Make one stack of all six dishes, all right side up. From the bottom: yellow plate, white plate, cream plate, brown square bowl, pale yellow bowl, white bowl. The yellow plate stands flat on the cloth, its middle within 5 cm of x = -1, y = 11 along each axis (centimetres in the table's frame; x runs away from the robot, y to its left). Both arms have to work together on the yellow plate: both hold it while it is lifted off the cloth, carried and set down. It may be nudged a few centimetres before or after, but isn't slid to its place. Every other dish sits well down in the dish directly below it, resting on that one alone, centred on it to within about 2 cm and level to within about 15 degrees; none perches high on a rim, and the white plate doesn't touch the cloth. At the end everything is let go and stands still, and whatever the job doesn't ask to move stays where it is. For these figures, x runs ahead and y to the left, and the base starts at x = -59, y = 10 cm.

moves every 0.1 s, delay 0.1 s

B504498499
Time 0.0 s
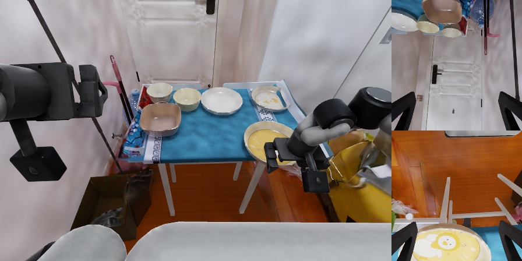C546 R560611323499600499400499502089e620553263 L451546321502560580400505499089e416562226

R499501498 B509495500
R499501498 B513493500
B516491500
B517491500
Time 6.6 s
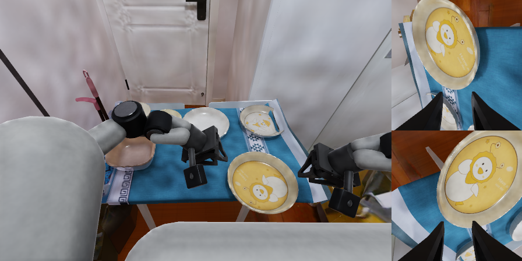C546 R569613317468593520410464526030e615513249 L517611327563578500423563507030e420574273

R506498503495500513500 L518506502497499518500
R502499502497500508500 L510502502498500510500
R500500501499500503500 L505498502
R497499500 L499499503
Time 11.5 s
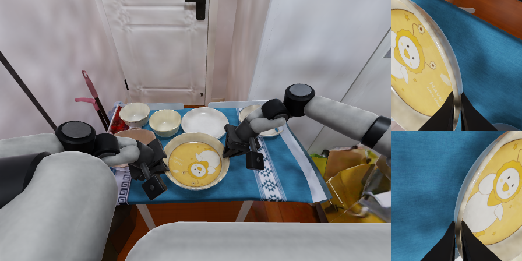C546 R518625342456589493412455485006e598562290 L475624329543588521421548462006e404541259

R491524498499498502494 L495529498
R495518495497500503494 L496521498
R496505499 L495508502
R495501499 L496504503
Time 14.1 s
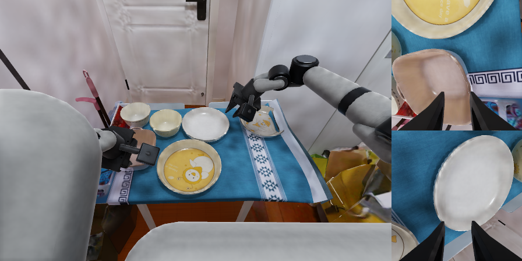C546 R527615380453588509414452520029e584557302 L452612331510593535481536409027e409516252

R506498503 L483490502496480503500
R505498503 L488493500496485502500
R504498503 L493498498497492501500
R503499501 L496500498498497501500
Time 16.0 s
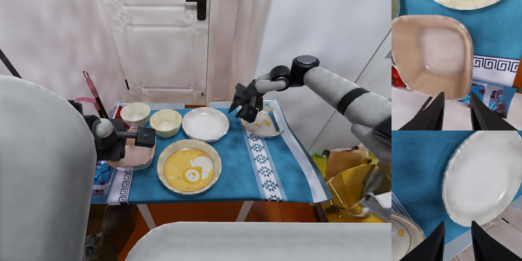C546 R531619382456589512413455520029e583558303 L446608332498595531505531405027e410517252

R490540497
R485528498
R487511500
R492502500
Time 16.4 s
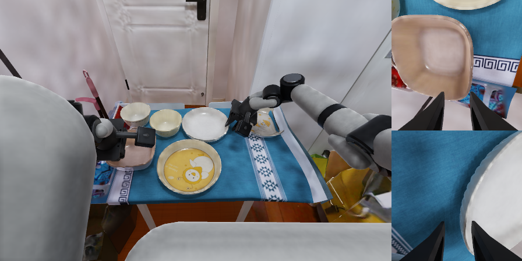C546 R529633382456589510413455520029e577565304 L446608332498595531505531405027e410517252

R497499499500500502471
R499499500500500502471
R499500500500500501484
R498498501
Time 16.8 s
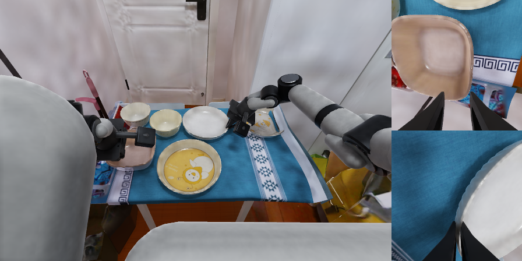C546 R528633382456589510413455520005e576565304 L446608332498595531505531405027e410517252

R498498500
hold
R498495500
R498492500
R498484500
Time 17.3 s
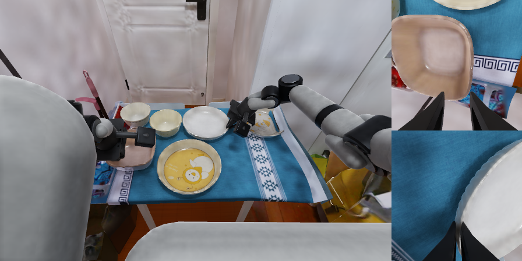C546 R528633381455589509414454521005e576565304 L446608332498595531505531405027e410517252

R498475501
R499475504
R500478506
R500487504
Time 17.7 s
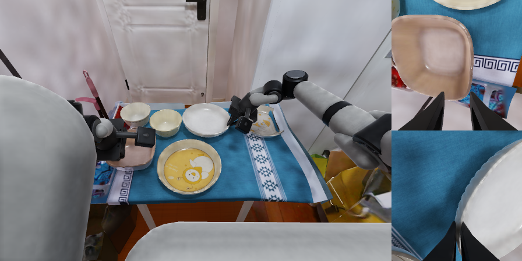C546 R528627381455589509414454521005e579564303 L446608332498595531505531405027e410517252

R498492502
R498496502
R497495502
R497495502
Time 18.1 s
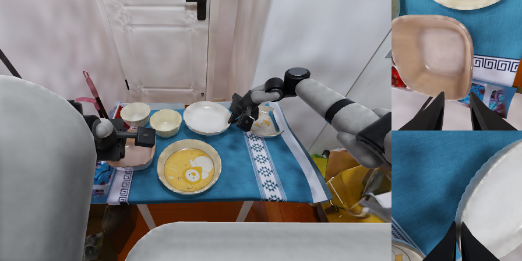C546 R529626381456589509413455521005e580563303 L446608332498595531505531405027e410517252

R497495502
R497495502
R497496501
R498498501
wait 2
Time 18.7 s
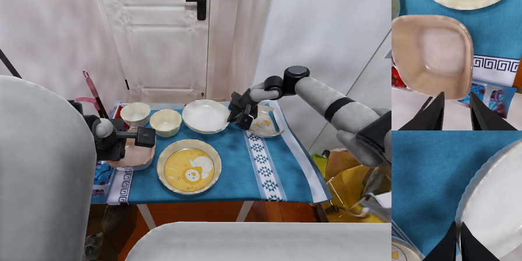C546 R528625382455589510413454520005e580562303 L446608332498595531505531405027e410517252

R502501499
R502501499
R502501500
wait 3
R500489497
R499476494
R491474475501497501496
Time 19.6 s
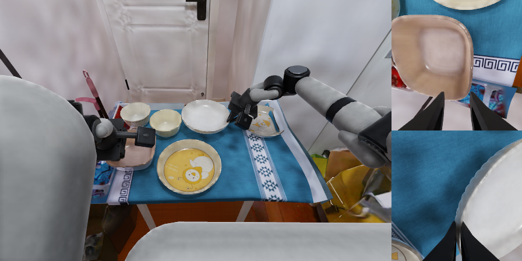C546 R527623380455589509413455520005e582562302 L446608332498595531505531405027e410517252

R487480459502496501496
R484495442500493500496
R487508437498494499496
R486509437498494500496
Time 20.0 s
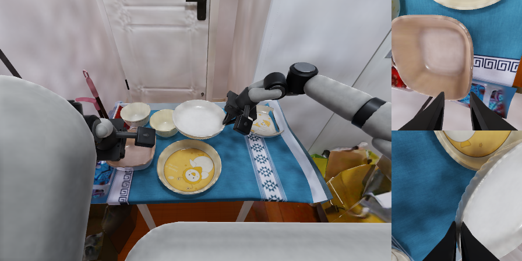C546 R521615364454589508412454512005e595559294 L446608332498595531505531405027e410517252

R483503438499494501496
R485511449499496501496
R486520457500496501496e508517482
R494533477e500525487
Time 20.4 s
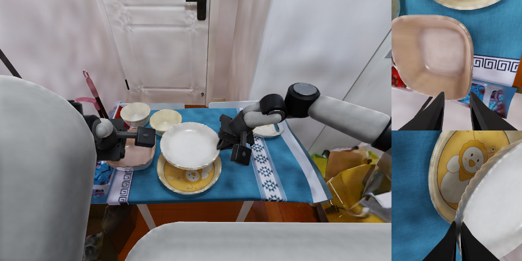C546 R514618342454589504411454505005e602560286 L446608332498595531505531405027e410517252

R497538488
R499529499
R496516499
R496507500
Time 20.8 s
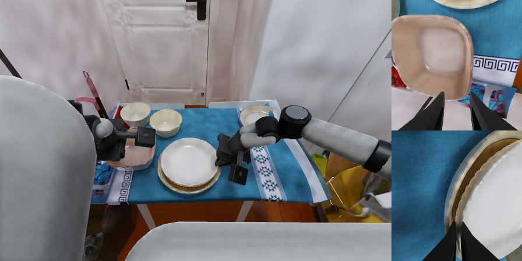C546 R514630337455589503411455506005e602568282 L446608332498595531505531405027e410517252

R497503499
R498501500
R498502500
R498501499
R498501499
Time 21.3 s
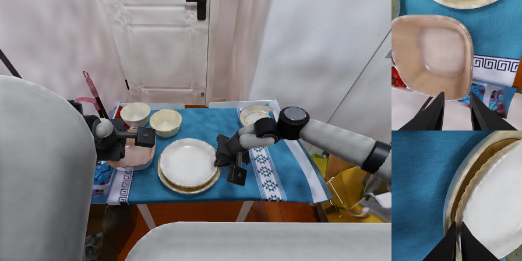C546 R514631338454589503411454505005e601568282 L446608332498595531505531405027e410517252

hold
hold
hold
hold
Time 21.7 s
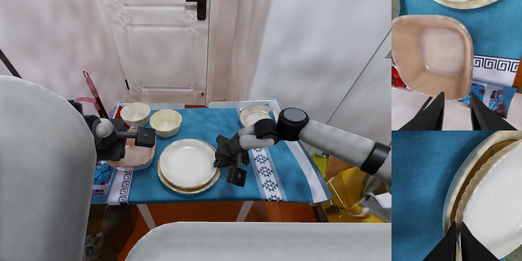C546 R513631337454589503412454505005e601569282 L446608332498595531505531405027e410517252

R500500501500500500514
R500500501500500500507
R505489500500500500505
R513481499
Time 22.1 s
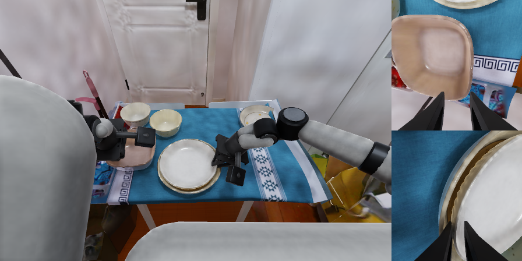C546 R512630337453588503412452505013e602568282 L446608332498595531505531405027e410517252

R521473506500507499500
R526470513500514498500
R533483517500522498504
R538494520500526498500
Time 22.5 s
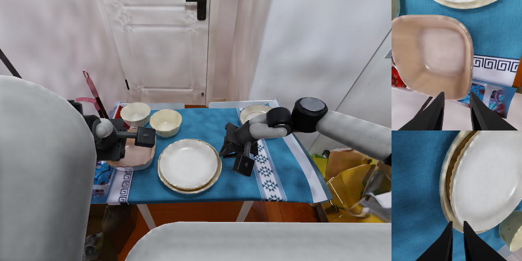C546 R519620341452587510414451516012e607561279 L446608332498595531505531405027e410517252

R541500520499528499506
R539502516498527500500
R537500517499527500505
R537499518499528500500
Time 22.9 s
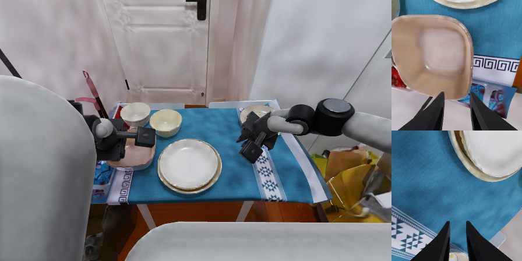C546 R534618350460587528426451547018e613554273 L446608332498595531505531405027e410517252

R537499518499528500505
R537499518499528500500
R536499518499528501505
R535499517499527501500
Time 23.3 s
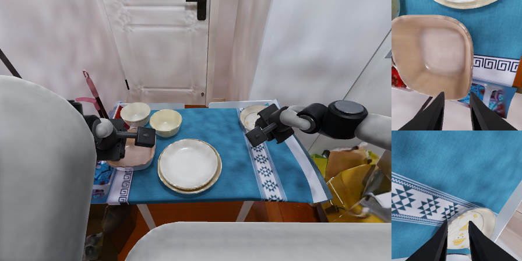C546 R549616359473587542451450572023e615551270 L446608332498595531505531405027e410517252

R535499517499527501505
R534499517499527501500
R525500513499521501500
R517502509498515501500
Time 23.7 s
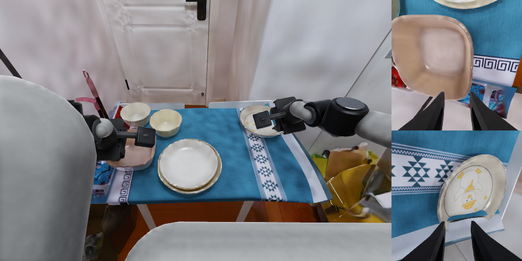C546 R563614367489586551481448583028e615552270 L446608332498595531505531405027e410517252

R510503503498508500500
R504503499498503500500e499496502
R501503497e500495501
R501502497
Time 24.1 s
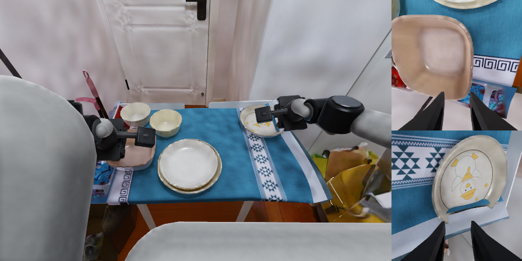C546 R566614369494586551489449585028e614553271 L446608332498595531505531405027e410517252

R502503497
R502503497
R501503497
R501502498
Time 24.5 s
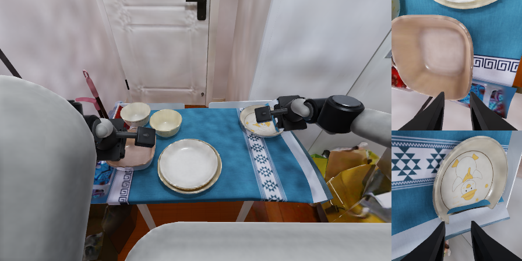C546 R565614369493586550490449585028e614553271 L446608332498595531505531405027e410517252

hold
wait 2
R502512499
R502523500
R502538501
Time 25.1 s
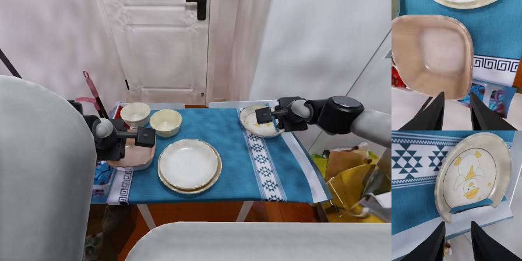C546 R567616369495586550490450586028e614554271 L446608332498595531505531405027e410517252

R498548499
R497541502
R495529506
R494512507
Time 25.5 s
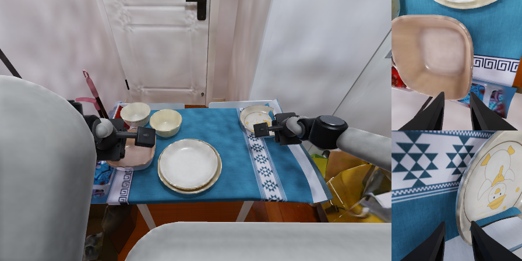C546 R569631369495587549491451587028e612561272 L446608332498595531505531405027e410517252

R494503504
R496499502501498500472
R498499501501499500472
R498499501501499500484
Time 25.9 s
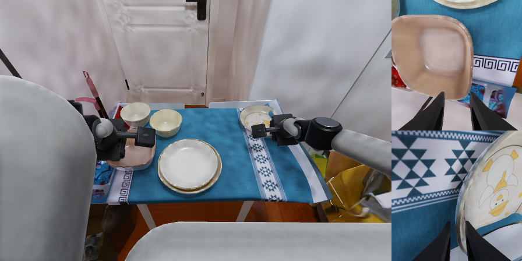C546 R568634371494587549491451586011e610564273 L446608332498595531505531405027e410517252

R498499501501499500495
R499499500500499500495
hold
R499497499
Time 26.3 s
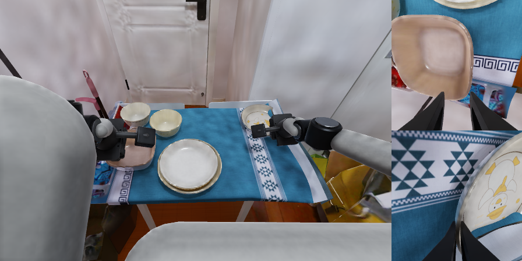C546 R567634371494587549490450586005e610564273 L446608332498595531505531405027e410517252

R499493500
R499484500
R500477501
R500475503
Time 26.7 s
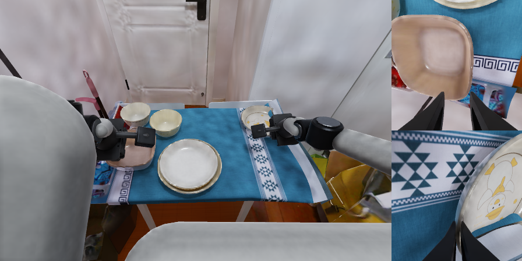C546 R567632370493587548489452587005e611563273 L446608332498595531505531405027e410517252

R502476507
R502481507503501500496
R502486507
R501490506
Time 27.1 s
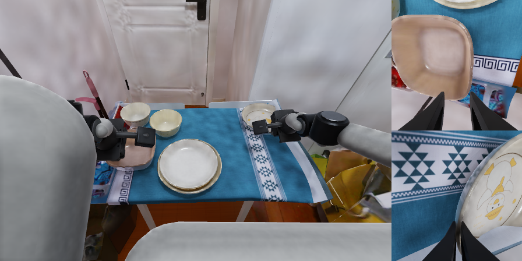C546 R567628369493588548489452587005e612560272 L446608332498595531505531405027e410517252

R501490506
R501490506
R501490506
R501492505
R500494503
R500498501
